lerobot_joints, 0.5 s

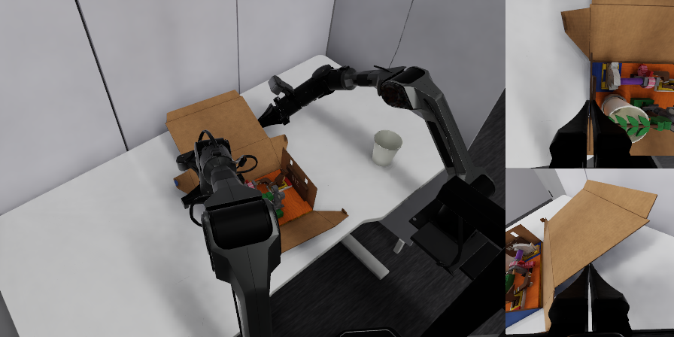R joints 2 141 -103 70 55 -90, 534 -124 62, 31 80 -51, 81 -51 -30, 0. L joints -24 107 -74 3 52 -17, 363 156 92, 17 -3 -98, -16 -99 0, 2. Camera -128 424 879, 51 -40 -76, -62 -79 0
{"right_j1.pos": 1.7, "right_j2.pos": 140.9, "right_j3.pos": -102.6, "right_j4.pos": 69.9, "right_j5.pos": 54.7, "right_j6.pos": -90.3, "right_grip.pos": 0, "left_j1.pos": -23.6, "left_j2.pos": 106.9, "left_j3.pos": -74.1, "left_j4.pos": 3.0, "left_j5.pos": 51.9, "left_j6.pos": -16.5, "left_grip.pos": 2}

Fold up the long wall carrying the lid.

{"right_j1.pos": 4.5, "right_j2.pos": 129.5, "right_j3.pos": -89.8, "right_j4.pos": 72.4, "right_j5.pos": 54.5, "right_j6.pos": -92.0, "right_grip.pos": 0, "left_j1.pos": -23.5, "left_j2.pos": 107.4, "left_j3.pos": -73.9, "left_j4.pos": 2.6, "left_j5.pos": 51.3, "left_j6.pos": -15.4, "left_grip.pos": 0}
